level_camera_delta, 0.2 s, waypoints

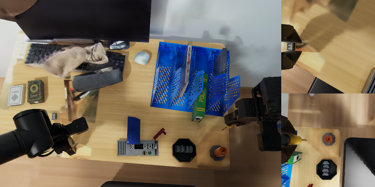R 317 832 195, 0 100 0, -100 0 0, 22. L -284 1042 141, -1 100 -1, 40 0 -92, 19. Camera 1071, 0 94 34, 100 0 0

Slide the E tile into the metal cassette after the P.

R500500500500500500478 L503463502501500499481
